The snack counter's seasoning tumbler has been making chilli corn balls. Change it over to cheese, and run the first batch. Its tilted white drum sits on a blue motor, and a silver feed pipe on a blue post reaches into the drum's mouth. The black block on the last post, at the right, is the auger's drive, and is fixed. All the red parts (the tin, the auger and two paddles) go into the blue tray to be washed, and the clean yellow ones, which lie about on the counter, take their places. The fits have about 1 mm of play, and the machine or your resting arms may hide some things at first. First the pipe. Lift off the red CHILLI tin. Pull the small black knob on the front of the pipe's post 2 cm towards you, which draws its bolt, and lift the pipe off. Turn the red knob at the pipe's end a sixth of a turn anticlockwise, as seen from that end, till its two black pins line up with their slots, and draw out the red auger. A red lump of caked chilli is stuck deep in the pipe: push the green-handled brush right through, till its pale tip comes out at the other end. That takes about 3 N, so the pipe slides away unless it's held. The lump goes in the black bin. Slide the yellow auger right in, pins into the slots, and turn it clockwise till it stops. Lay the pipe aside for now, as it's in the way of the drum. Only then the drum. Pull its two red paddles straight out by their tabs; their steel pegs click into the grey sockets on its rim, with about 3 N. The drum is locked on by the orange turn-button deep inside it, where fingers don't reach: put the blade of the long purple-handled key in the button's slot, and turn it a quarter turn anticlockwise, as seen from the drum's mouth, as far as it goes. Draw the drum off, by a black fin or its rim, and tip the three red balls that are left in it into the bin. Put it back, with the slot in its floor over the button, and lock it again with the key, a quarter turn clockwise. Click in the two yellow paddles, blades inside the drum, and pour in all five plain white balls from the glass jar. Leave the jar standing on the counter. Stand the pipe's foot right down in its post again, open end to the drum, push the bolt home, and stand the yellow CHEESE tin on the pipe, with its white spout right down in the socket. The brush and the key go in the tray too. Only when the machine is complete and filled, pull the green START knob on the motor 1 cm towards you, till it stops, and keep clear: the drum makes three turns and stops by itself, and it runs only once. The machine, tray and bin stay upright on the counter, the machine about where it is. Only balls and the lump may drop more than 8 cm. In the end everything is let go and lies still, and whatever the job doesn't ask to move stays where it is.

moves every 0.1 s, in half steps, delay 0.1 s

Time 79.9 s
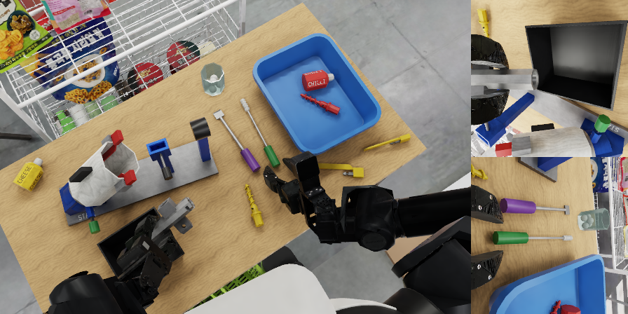C570 R524765345467563570591501542040e619678293 L462734298506578562436455563028e403657209

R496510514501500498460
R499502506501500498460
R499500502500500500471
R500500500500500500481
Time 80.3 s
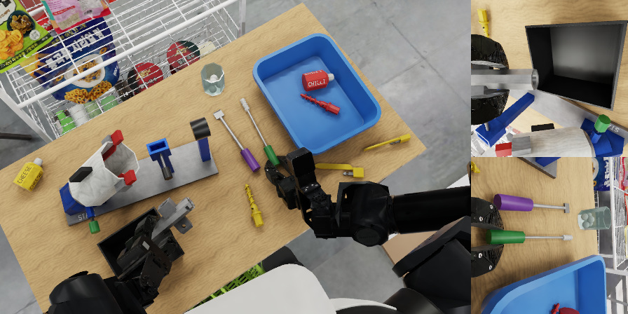C570 R523766346468563570591500542019e617680294 L462734298506578562436455563028e403657209

R500500500502500501481
R500500500502500501481
hold
hold
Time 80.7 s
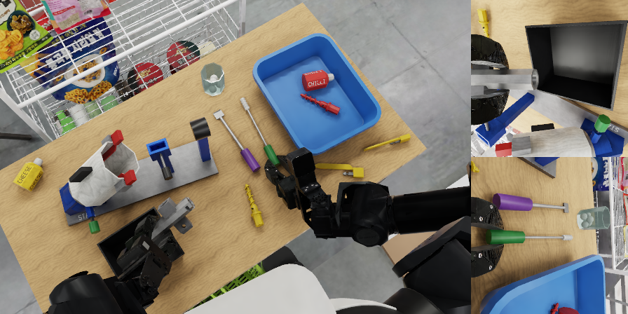C570 R523766346467563571591500542020e618679294 L462735298506578562436455563028e403657209

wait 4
R500476500
R500454500
R505440483501484492490
R510440463505470485490
R517444431507454475490
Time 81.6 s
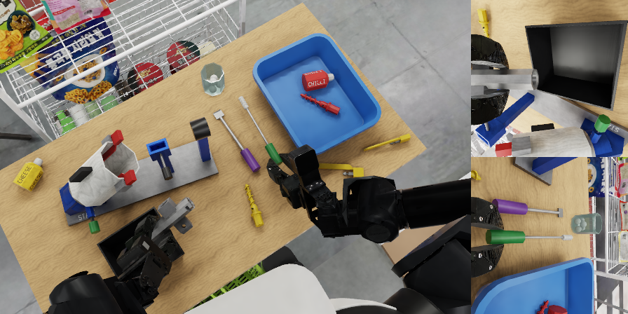C570 R524757344465563569587496549020e621671297 L462735298506578562436455563028e403657209

R522450405507440468490
R529450395510432467490
R533448392511430470490
R530450404511438476490
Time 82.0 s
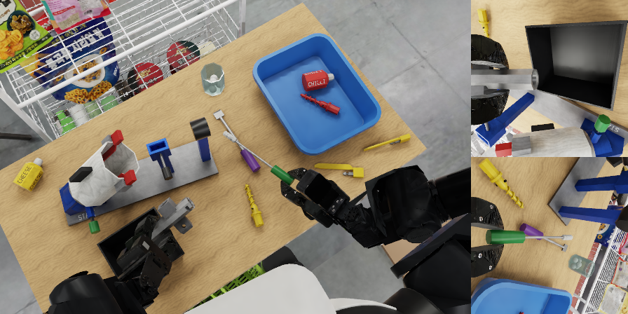C570 R529746326451568555555474580020e626647303 L462735298506578562436455563028e403657209

R526450422513448482490
R518450455511456485490
R509448480508462486490
R492440523509460489490
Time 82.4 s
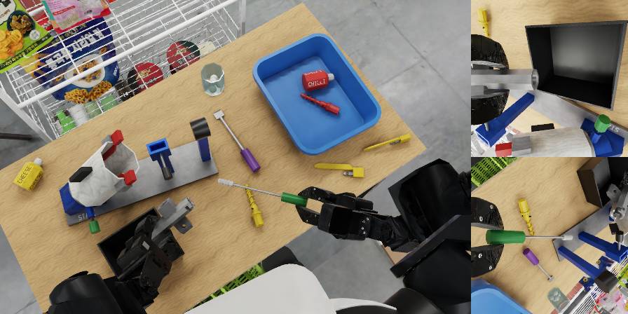C570 R534736312442571540518462591020e623623305 L462735298506578562436455563028e403657209

R482438547509454489490e446380498
R472432584516442489490e445390491
R464432596514432489490
R461432607517436492490
